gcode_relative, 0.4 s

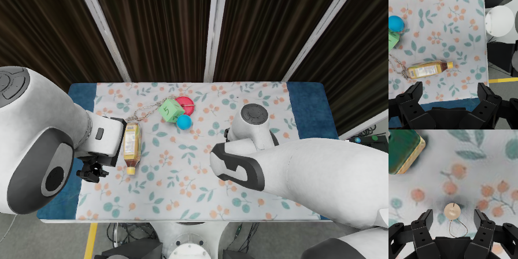R 480 -103 34, -1 1 -100, -85 -52 0, 63. L 337 248 322, 4 -1 -100, -100 1 -4, 85. Camera 216 10 858, 38 6 -92, 13 -99 -1

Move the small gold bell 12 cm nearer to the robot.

T1 G91 G1 X0.4 Y-0.3 Z-2.8 A0.0 B-0.2 C0.0 S22.9
